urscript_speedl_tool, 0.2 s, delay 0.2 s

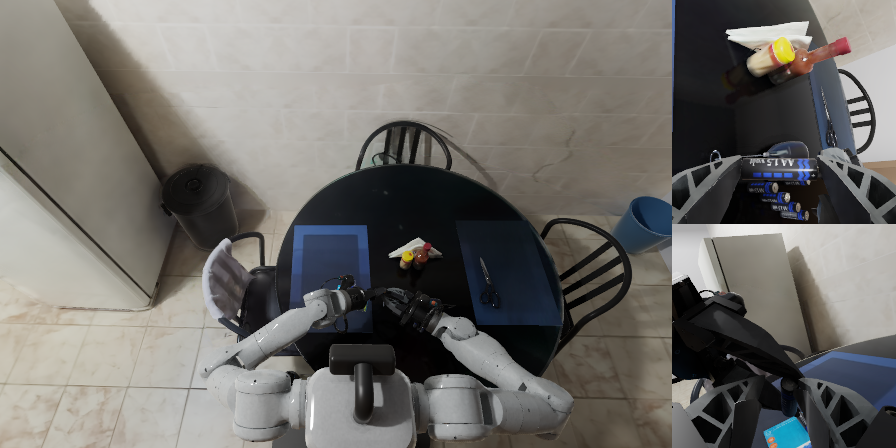R 170 1182 518, -84 -3 54, 51 27 82, 26. L 145 1196 533, 75 51 42, 60 -78 -14, 50. Camera 1331, 0 83 56, 100 0 0

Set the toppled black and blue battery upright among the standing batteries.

speedl(in_tool([-0.003, 0.005, -0.004, 0.01, 0.00, 0.01]), a=5) # right
rq_move(166) # right
speedl(in_tool([0.000, 0.000, 0.000, 0.00, 0.00, 0.00]), a=5) # left
rq_move(110) # left
